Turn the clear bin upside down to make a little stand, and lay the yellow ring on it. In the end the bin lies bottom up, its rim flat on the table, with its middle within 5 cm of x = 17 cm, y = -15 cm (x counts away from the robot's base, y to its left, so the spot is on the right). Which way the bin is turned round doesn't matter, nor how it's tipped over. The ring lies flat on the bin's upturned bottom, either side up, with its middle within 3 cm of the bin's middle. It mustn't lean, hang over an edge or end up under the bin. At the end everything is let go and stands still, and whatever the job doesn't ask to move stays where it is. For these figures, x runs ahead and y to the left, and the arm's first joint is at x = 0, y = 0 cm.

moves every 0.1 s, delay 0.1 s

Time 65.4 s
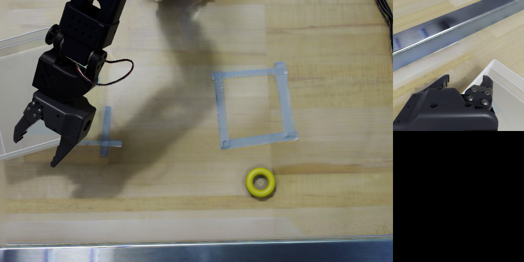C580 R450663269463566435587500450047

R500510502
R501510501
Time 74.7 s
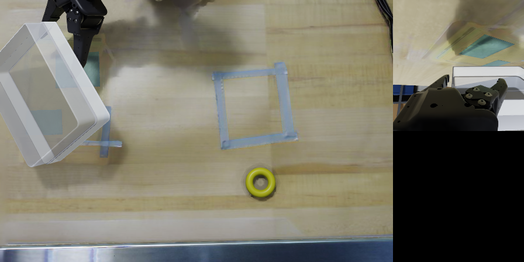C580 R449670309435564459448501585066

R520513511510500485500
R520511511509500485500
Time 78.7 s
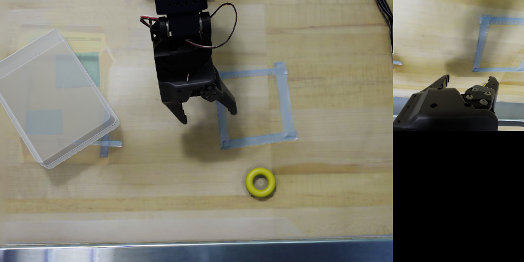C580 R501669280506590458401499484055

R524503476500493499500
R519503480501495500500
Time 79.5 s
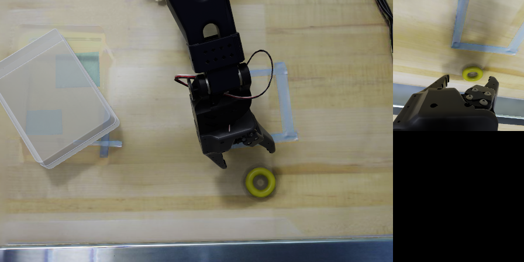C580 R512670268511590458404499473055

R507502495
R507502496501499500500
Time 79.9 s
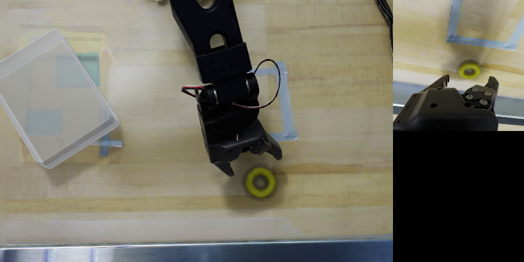C580 R514670266511591459404499472055

R505501497
R503502500
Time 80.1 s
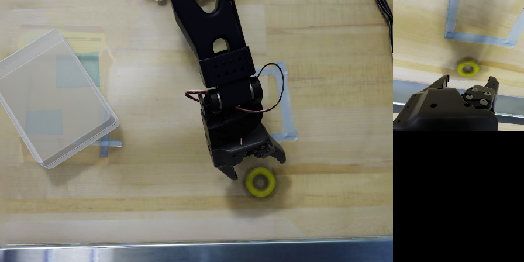C580 R515670265512590459404499471055

R502501501
R502501501
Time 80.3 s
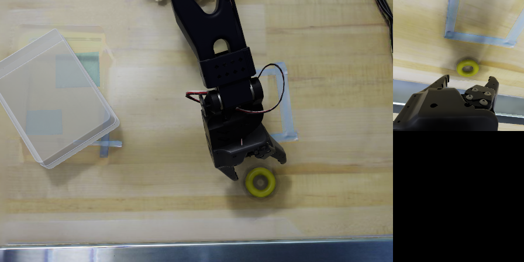C580 R515670265512590459404499471055

R502501500
R502502501
R501501501
hold
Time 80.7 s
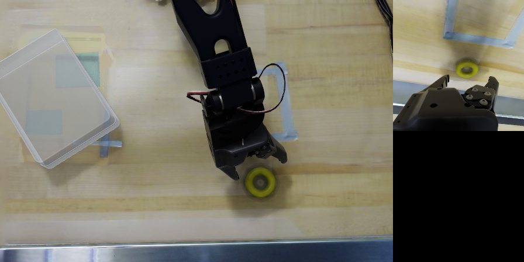C580 R515670265512590459404499471055

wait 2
R503503495
R506505490
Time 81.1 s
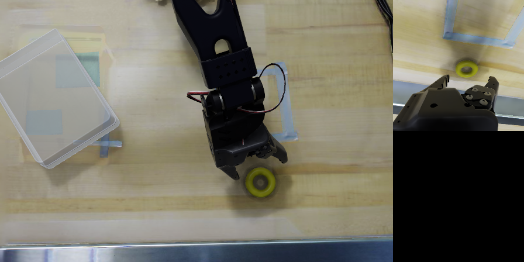C580 R515671265512590459404500471055

R504503493
R502505496500499500500
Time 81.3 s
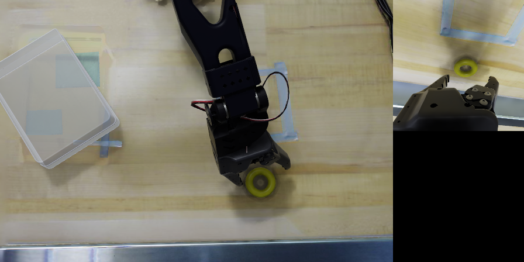C580 R517672263512590459404500471055

R502507496
R502507496
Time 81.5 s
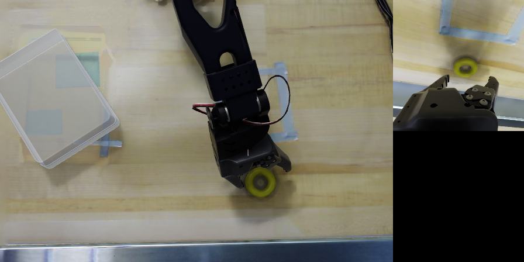C580 R517674263512591461404500471055

R501506498
R501506498
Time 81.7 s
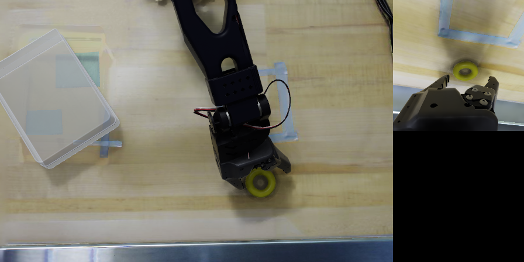C580 R517675262512591461404500471055

R500507500
R500507500
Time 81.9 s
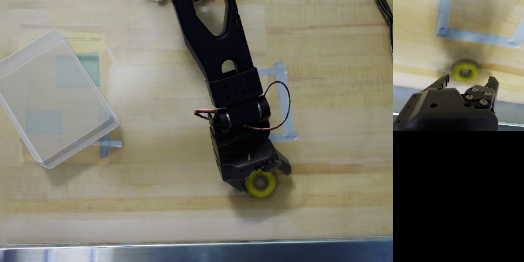C580 R517676262512591460404500470055

R500505500
R500504501
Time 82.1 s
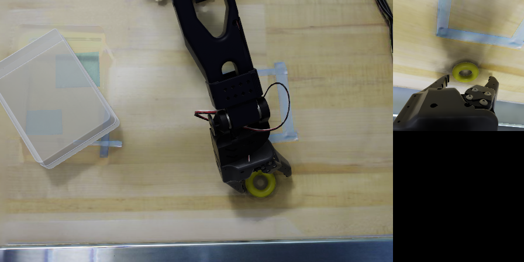C580 R517676261512590459404500470055

hold
hold
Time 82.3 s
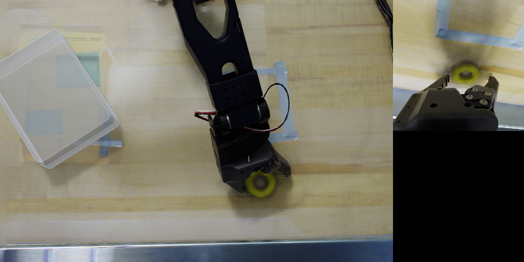C580 R517677261512591459404500470055

hold
R500502501500500500469
R500503501500500500469
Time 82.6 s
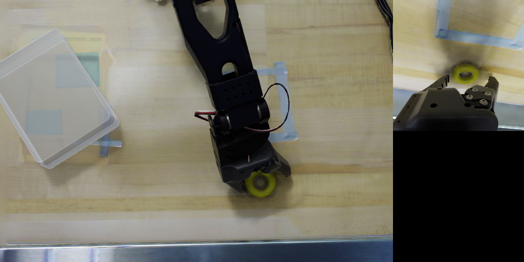C580 R517677261512590459404500470050

R500502501501500500479
R500501500501500500488
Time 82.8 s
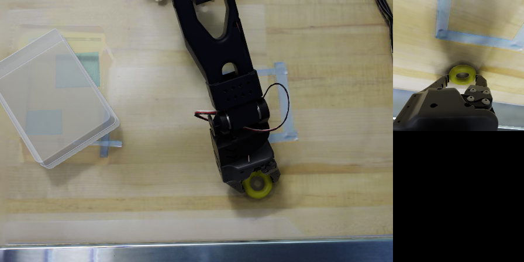C580 R517677261513590459405500470037

R498490501500501500488
R495480502500501500488
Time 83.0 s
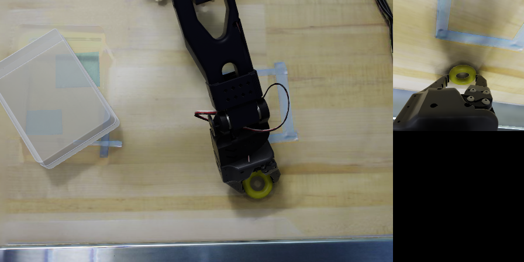C580 R517677262512591460405500470037

R490474502500503500490
R486476503500505500490
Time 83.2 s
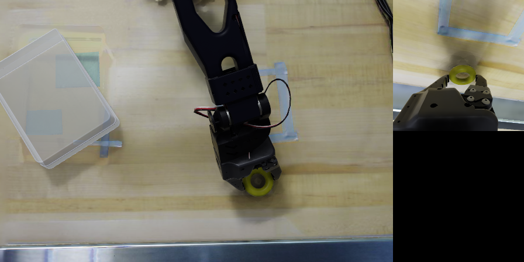C580 R517673262512591459404500471037

R482477503500506500490
R482477503499506500490
